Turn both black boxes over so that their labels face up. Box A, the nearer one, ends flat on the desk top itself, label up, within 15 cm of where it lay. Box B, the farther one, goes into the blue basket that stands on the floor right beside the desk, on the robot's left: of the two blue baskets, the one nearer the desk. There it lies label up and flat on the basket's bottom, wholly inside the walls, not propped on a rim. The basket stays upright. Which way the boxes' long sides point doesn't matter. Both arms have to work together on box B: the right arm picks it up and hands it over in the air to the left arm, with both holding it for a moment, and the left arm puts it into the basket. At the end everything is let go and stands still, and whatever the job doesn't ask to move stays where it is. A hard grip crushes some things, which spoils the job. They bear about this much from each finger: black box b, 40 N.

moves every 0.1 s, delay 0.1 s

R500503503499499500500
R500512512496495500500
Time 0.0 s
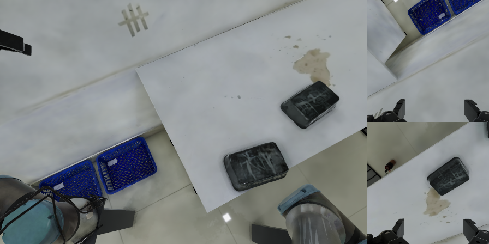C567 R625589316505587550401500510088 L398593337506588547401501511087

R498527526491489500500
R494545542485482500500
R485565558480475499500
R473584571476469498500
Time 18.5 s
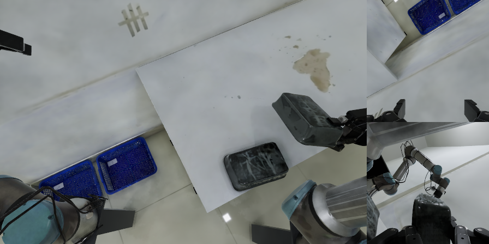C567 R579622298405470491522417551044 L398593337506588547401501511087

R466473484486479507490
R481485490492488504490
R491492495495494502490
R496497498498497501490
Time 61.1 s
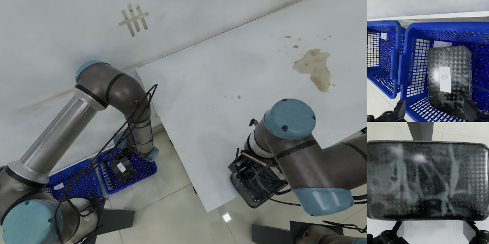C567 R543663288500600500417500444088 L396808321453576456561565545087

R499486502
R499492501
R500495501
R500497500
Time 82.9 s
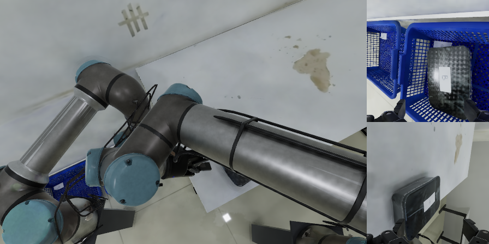C567 R521641284586548517543413526087 L397808321453576456561565545087

hold
hold
hold
hold
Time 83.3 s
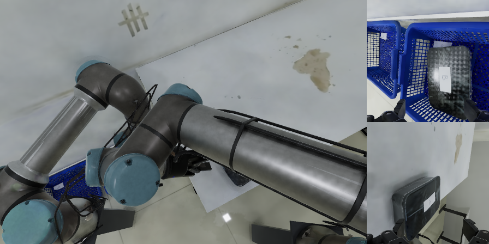C567 R521641284586548516543413526087 L397808321453576456561565545087

done
